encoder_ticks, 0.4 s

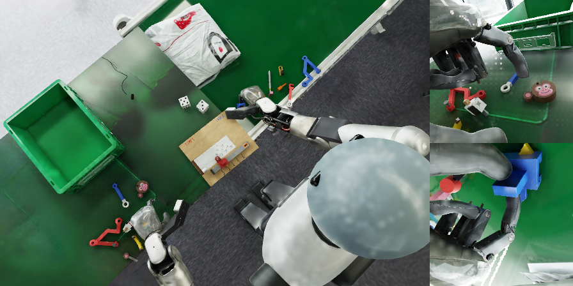R joints -33 5 13 -33 71 -4 20, 471 -201 -38, 10 11 -99, 94 -34 6, 10, tips 89 107 103, 39 130 130, 15 103 70, -4 109 76, -20 105 68. L joints 3 33 2 -110 -47 -32 3, 355 358 148, 17 -17 -97, -98 1 -17, 55, tips 98 -97 97, 41 -161 135, 15 -101 70, -3 -112 70, -17 -107 70. Camera 246 168 1236, 14 -12 -98, -68 -73 -1
1675,2102,2193,1673,2854,1997,2275,10,89,107,103,39,130,130,15,103,70,-4,109,76,-20,105,68,2081,2425,2065,796,1511,1685,2085,55,98,-97,97,41,-161,135,15,-101,70,-3,-112,70,-17,-107,70

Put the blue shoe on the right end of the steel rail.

1728,2088,2197,1498,2856,2115,2315,0,89,107,103,39,130,130,15,103,70,-4,109,76,-20,105,68,2081,2425,2065,796,1511,1685,2085,60,98,-97,97,41,-161,135,15,-101,70,-3,-112,70,-17,-107,70
